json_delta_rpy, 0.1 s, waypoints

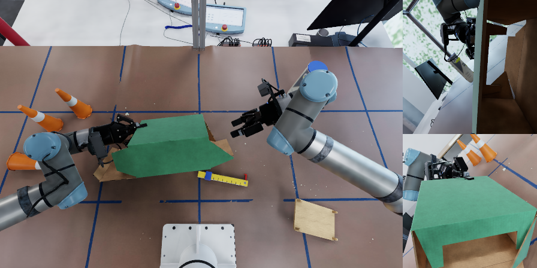R 437 -124 175, -20 86 -48, 72 -20 -67, 88. L 470 199 138, 32 -93 -18, -71 -11 -69, 4. Camera 188 -8 796, 35 -1 -94, -2 -100 1

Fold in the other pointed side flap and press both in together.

{"right": {"position": {"x": -61.0, "y": 10.3, "z": 8.0}, "rotation": {"roll": -4.6, "pitch": -0.9, "yaw": -7.1}}, "left": {"position": {"x": 0.0, "y": 0.6, "z": -0.6}, "rotation": {"roll": 0.1, "pitch": -0.3, "yaw": 0.0}, "grip": 0.00}}
